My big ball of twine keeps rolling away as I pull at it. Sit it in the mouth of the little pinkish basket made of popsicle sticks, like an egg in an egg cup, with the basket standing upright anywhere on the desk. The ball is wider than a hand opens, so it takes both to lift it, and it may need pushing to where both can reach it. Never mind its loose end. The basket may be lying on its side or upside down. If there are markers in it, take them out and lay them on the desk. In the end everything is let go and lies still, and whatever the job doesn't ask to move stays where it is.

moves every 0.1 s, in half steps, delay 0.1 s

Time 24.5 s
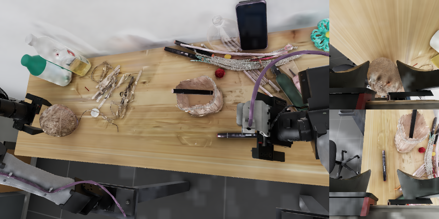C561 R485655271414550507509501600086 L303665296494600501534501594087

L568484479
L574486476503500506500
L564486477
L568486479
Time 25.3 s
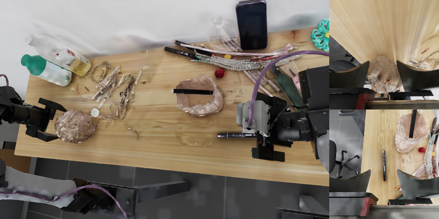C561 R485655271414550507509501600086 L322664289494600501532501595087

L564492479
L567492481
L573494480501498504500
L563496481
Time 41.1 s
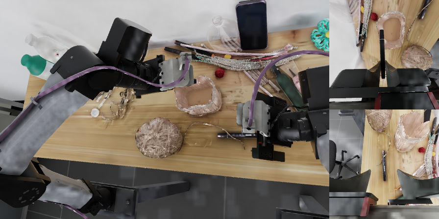C561 R485655271414550507509501600086 L433636305529594517499518402013

L443502502485494451490
L466502495487500464490
L471510494487500464490
L470518500489498460490
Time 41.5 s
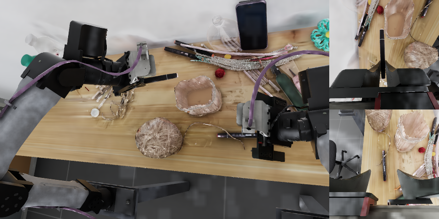C561 R485655271414550507509501600086 L421637308545588516511512401013

L470518498491496464490
L477532495493498467490
L489544494495500467490
L485554492492500471490
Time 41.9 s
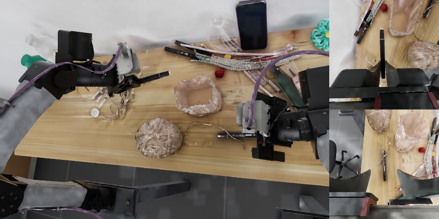C561 R485655271414550507509501600086 L413644311557581517518508402013

L487562490491500475490
L495570491491502477490
L498574488491502479490
L504560484488504484490
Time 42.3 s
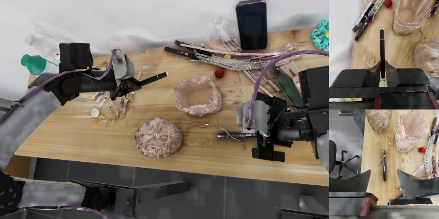C561 R485655271414550507509501600086 L409653313564574520523506403013

L507554481488506486490
L512548488491506489490
L510550487491504489490
L508548485491504491490
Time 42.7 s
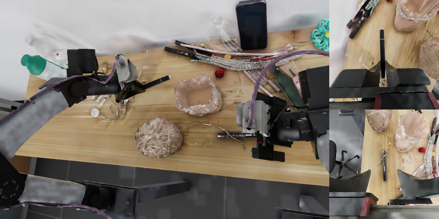C561 R485655271414550507509501600086 L408661313566572519523504403013

L508540485491504491490
L508532485493504493490
L510530485493504493490
L510530485493504493490
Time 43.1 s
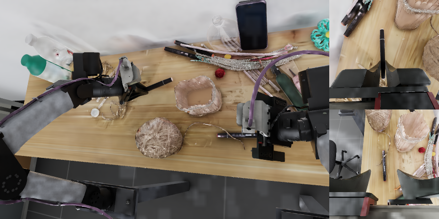C561 R485655271414550507509501600086 L407665312567572519524503403013

L510532485493504493490
L508532483491504493490
L508528483491504493490
L510522485493504493490
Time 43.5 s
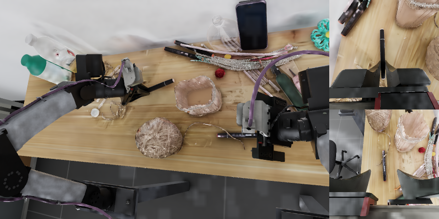C561 R485655271414550507509501600086 L407668312567572519524503403013

L510516485493504493490
L510514485493504493490
L510514485493504493490
L510514485493504493490
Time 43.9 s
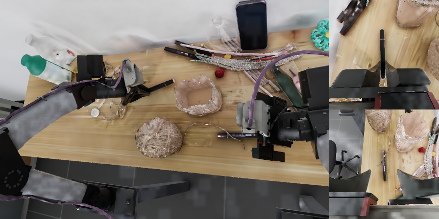C561 R485655271414550507509501600086 L407669312567572518524502403013

L508510487495504495490
L505504493
L505500497
hold
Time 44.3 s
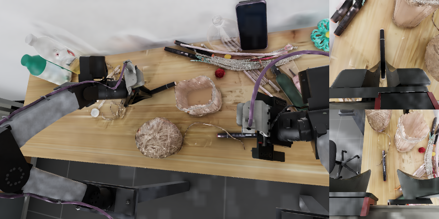C561 R485655271414550507509501600086 L408670311569570516522500403013

hold
hold
hold
L500500500500500500540
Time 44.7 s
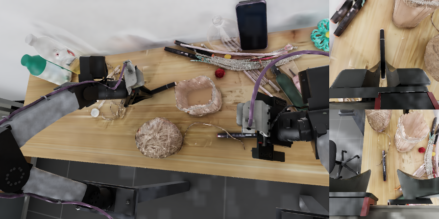C561 R485655271414550507509501600086 L409670311570570515522499402013

R500498500 L500500500500500500540
R480502497 L497478504502500500540
R462506497500502500500 L495454507504498501536
R441512488494504499500 L485426504506500499530
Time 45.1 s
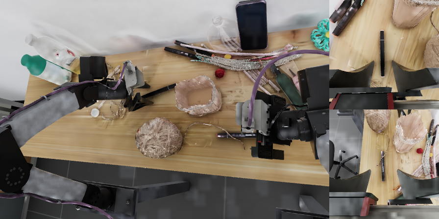C561 R483655273414549509508497600086 L408670309569571514522497402065

R431518476484508498500 L477398509512500498513
R445520476480512495500 L479396519519500497500
R449522477478514495500 L473412504521504493500
R446524480482514496500 L465434477515508492500
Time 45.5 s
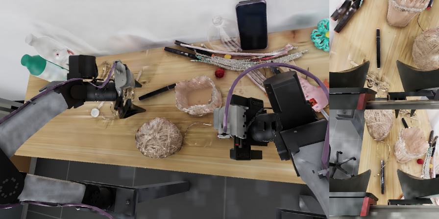C561 R472655272413548509507494600086 L405662306569571512522494403086

R444524482485514494500 L461448464513510492500
R444530482481516493500 L469462447514518490500
R444536484481516491500 L477476432512522488500
R449540487481516491500 L483480435514522486500
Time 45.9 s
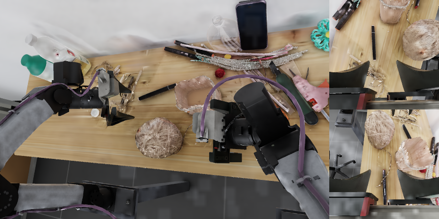C561 R460655271412547510508494599086 L398657298572568509518493402086

R447538489483516492500 L491486434516526484500
R445536492487516492500 L498490431517528482500
R444532494489516492500 L503494434516528484500
R447524501491516493500 L517496450519528482500
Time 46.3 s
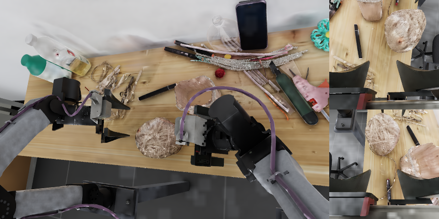C561 R450659269413548510510499599086 L396658284578563499506491401086

R449516507495516493500 L527498465519528482500
R450506513499514496500 L530500472514524484500
R460504515500512498500 L525500477510518487500
R469504516500512498500 L527502480506516489500
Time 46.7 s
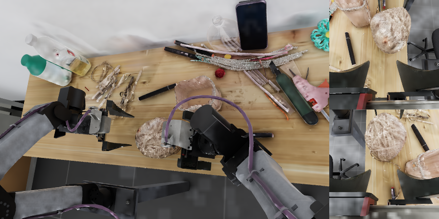C561 R442662267415551511513501599086 L399659278582557493494497400086

R474502514500510498500 L526504486503514490500
R474500513502508500500 L526504489501512492500
R474498513502508500500 L523504491501510492500
R474500511502506500500 L521502491501508494500
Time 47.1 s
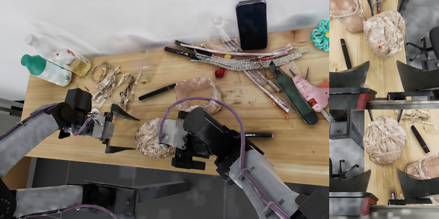C561 R439663267415551512515501599086 L402660276584553488487498401086

R474500511502506500500 L521502491501508494500
R474500511502506500500 L521502491501508494500
R481500509500506498500 L515502494501504496500
R486500510502506498500 L509498495
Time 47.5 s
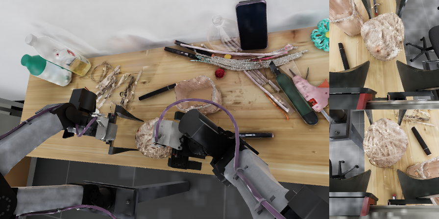C561 R437663267415551513516501599086 L404661275584552485484499401086

R488498510502506500500 L506496497
R491500509 L506496497
R491500509 L506496497
R491502507 L505494497
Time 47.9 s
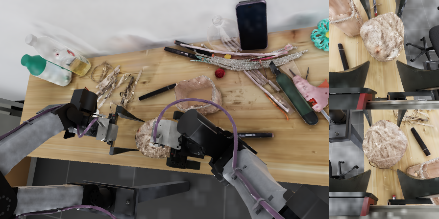C561 R436663268415551514516501599086 L405662274585551485483499401086

R493500507 L504494499
R495498505 L502496500
R497498506 L502496500
hold
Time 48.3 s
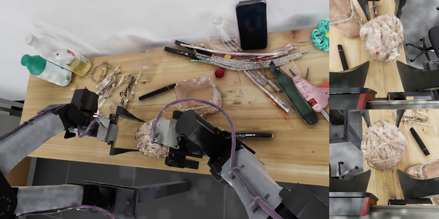C561 R435663269416552515518501598086 L405661274585551485483499402086

hold
hold
hold
hold
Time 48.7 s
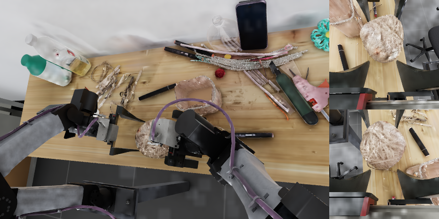C561 R435663269416551516519500598086 L406661274585551485483499401086

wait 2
R488508500 L510510497
R480516501 L517516496
R477520503 L519518491
R488516502 L513512492494498499500
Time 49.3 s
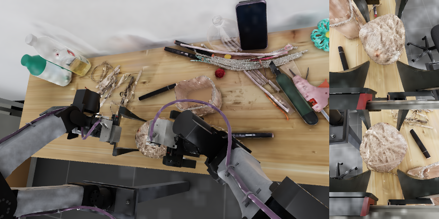C561 R433664269415551515518500598086 L407663274585551485482502402086

R489508505 L513508494494498499500
R487504504 L513506496
R483504504 L515504494
R485506504 L515504494
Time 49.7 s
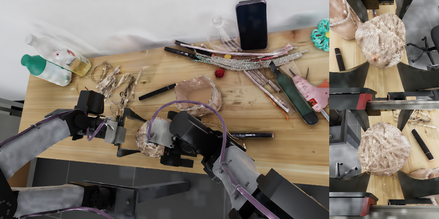C561 R430666269415551515518500598086 L410665273585551485482501402086

R485508504 L517504496
R484506500 L514502498
R486504496 L510500499
R489502494 L506498501
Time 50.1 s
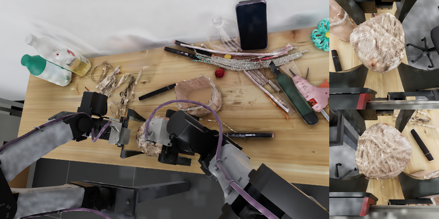C561 R429667271416552517519500598086 L412666272585551484482500402086

R491500493 L504496503
R493498493 L504496503
R493498493 L504496503
R493498493 L503496505
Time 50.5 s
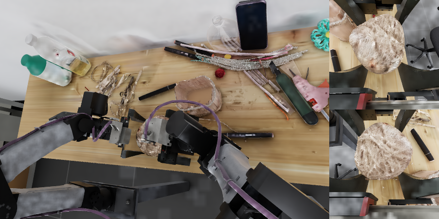C561 R429668271416552517520500598087 L412666272585551484483499402086

R493498493 L504496503
R493496493 L504496503
R495496493 L504496503
R495496493 L502496502
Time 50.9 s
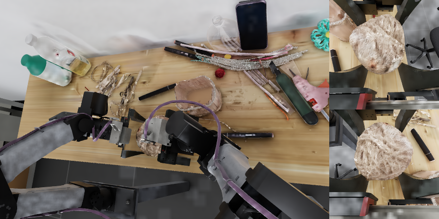C561 R428668271416552517520500598086 L412666272585551485483499401086

R495496493 L502498502
R495496493 L502498502
R495496495 L502498502
R497498495 L502498502
R497498495 L502498502
R497498495 L502498502
R497498495 L502498502
R497498495 L502498502
R497498495 L502498502
R497498495 L502498502
R499498496 L502498502
R499498496 L502498502
R499498496 L502498502
R499498496
R499498496
R498498498
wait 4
R498498498500498500495 L502498502500500500495
R498498498500498500495 L502498502500500500495
R498498498500500500495 L502498502500500500495
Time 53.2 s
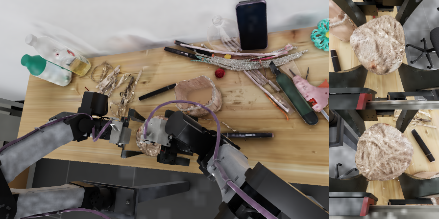C561 R428668271416552516519500598086 L412666272585551484483499402086

R498498498500500500508 L502498502500500500508
hold
hold
R498476498 L500474502
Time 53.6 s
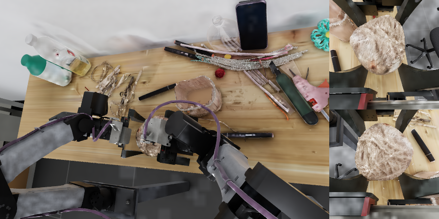C561 R428668271416552517520500598085 L412666272585551484483499402085

R498452498 L500452502
R498410500 L501412506
R497368510507502505500 L504386517508500497500
R501344524511504510500 L512370528512500498500
